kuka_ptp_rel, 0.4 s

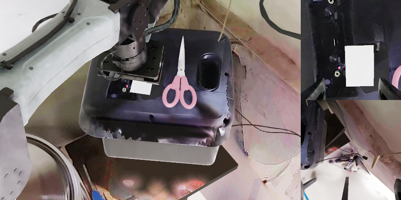R joints -13 76 99 -84 -7 -10, 270 -272 392, 50 0 -87, -1 -100 -1, 98. L joints -32 103 93 -62 -7 -19, 355 32 239, 32 -6 -94, -20 -98 0, 60. Camera -117 17 822, 58 -2 -82, -2 -100 1

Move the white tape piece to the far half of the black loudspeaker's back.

L: PTP_REL {A1 -0.87, A2 1.25, A3 -0.16, A4 1.31, A5 -0.60, A6 -0.73}
L: GRIP(59.2)
